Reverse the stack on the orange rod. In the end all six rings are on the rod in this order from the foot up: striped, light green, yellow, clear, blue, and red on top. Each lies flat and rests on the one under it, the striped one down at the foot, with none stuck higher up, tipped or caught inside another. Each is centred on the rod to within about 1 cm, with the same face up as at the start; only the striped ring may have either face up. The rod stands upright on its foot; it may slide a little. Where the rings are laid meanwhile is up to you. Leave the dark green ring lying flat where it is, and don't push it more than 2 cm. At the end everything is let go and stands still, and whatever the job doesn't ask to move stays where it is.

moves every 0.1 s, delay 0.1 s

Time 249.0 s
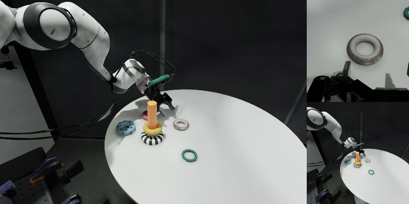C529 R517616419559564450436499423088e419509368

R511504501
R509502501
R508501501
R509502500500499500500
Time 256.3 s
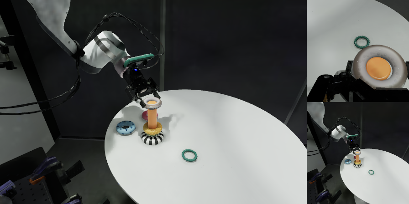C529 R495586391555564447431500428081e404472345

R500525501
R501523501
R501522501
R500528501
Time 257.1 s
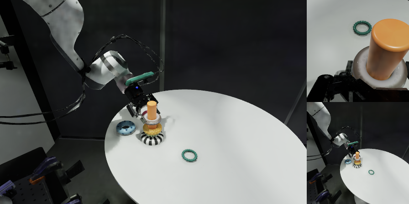C529 R495604391555564447431500428081e408480353

R501511501
R501508501
R501508501
R501508501
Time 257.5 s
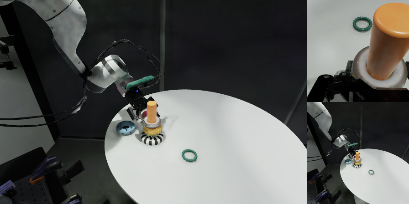C529 R495608391555564447431500428081e409482355

R501508501
R501505500
R501503500
hold
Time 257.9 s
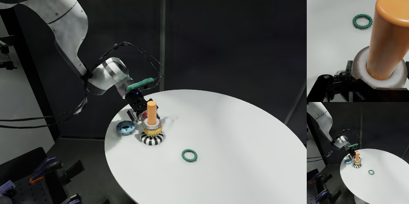C529 R495610391555564447431500428081e410483356

R500501501500500500514
R500502501500500500507
R500501501500500500506
R500501500
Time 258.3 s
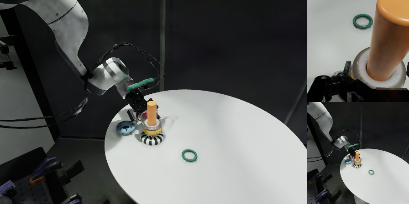C529 R495610391555564447431500428087e410483356

hold
hold
R490495509
R480490519
R471489524501501501500
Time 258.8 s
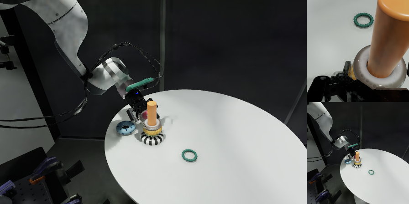C529 R492609395556564448431500427087e409483356

R470493521502501503500
R477498515502501503500
R476502513503500504500
R470506514504500506500
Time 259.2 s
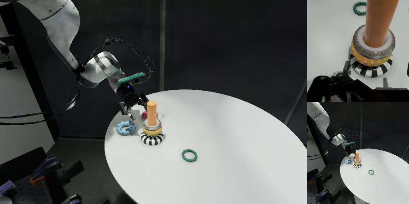C529 R481608403553568450431500428087e405481356

R468508513505500506500
R471508512505500506500
R470510514506500506500
R471510513505500506500
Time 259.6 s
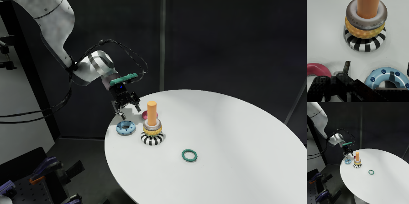C529 R468612409547576456431500427087e403480356

R472510512505500506500
R475509511505500505500
R478508510504500504500
R482506507503500504500
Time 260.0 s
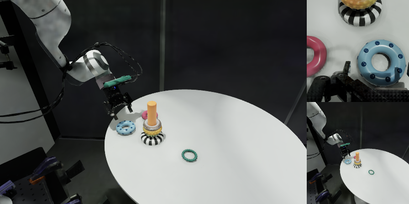C529 R457616414542582461432500427087e402480356

R486505506502501503500
R489505504502500503500
R491505504
R492504503501500502500
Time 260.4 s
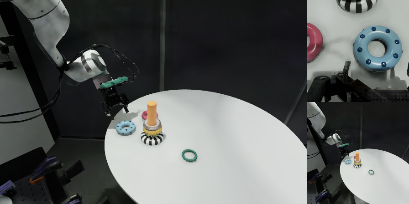C529 R453618416539585463432500427087e402480356

R493503503501501502500
R493503504
R493503503501500502500
R493503503
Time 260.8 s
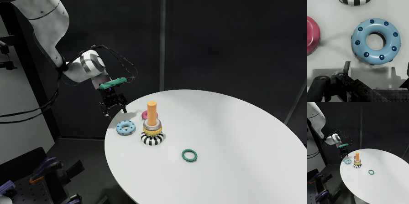C529 R450619418537586464431499427087e402480357

R496502502
hold
hold
hold
